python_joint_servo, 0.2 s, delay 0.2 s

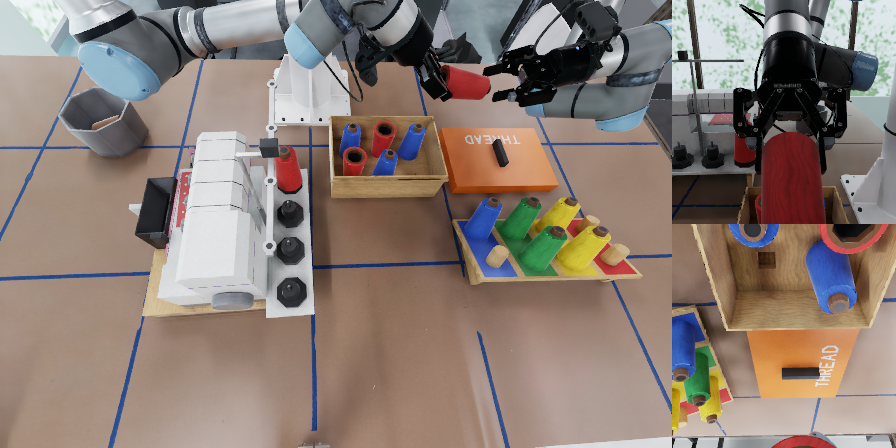R joints 18 -28 86 -57 107 181, 303 282 304, 1 74 -68, -100 2 0, 65. L joints -52 -83 -96 -221 -133 -30, 304 384 308, -1 -95 -30, -100 1 0, 72. Camera 801 6 705, -41 7 -91, 6 100 5
right.servo_j([0.318, -0.481, 1.507, -1.001, 1.871, 3.154])
right.gripper.move(0.065)
left.servo_j([-0.908, -1.456, -1.682, -3.850, -2.322, -0.525])
left.gripper.move(0.072)

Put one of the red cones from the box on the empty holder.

right.servo_j([0.318, -0.481, 1.507, -1.000, 1.871, 3.154])
right.gripper.move(0.024)
left.servo_j([-0.850, -1.464, -1.695, -3.799, -2.274, -0.478])
left.gripper.move(0.032)
